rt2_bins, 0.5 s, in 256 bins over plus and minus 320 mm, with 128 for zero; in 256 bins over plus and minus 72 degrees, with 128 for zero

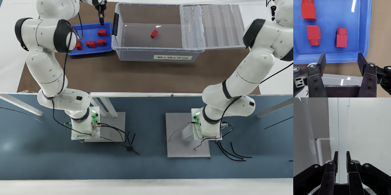R 548 -793 239, -1 -9 -100, 0 -100 9, 17. L 606 305 142, 4 15 -99, 99 13 6, 60. Camera -306 4 1070, 36 -1 -93, 1 -100 1

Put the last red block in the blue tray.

0 128 128 128 128 128 128 255 128 87 146 125 131 65 54
